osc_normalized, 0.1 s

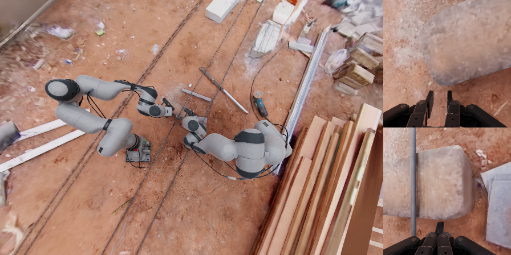R 207 104 65, 38 28 -88, -40 -81 -43, 0. L 283 260 67, 35 4 -93, -68 -67 -29, 24. Camera -122 12 1138, 23 0 -97, 1 -100 0

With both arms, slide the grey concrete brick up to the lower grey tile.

[-0.006, -0.002, -0.061, 0.005, -0.008, 0.008, 1.00, -0.004, -0.001, -0.063, -0.005, -0.001, -0.002, 0.47]
